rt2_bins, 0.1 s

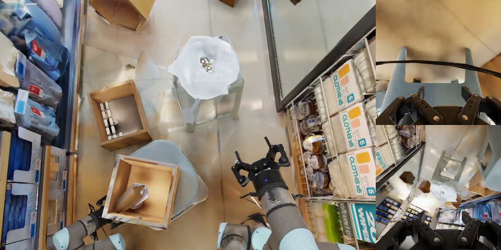R 377 -300 766, 81 -20 -55, 0 94 -34, 88. L 415 221 202, 13 -73 -67, 98 18 -1, 87. Camera 329 -75 1541, 23 -10 -97, -42 -91 0

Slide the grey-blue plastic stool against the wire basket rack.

0 128 128 128 128 128 128 0 128 128 128 128 128 128 1
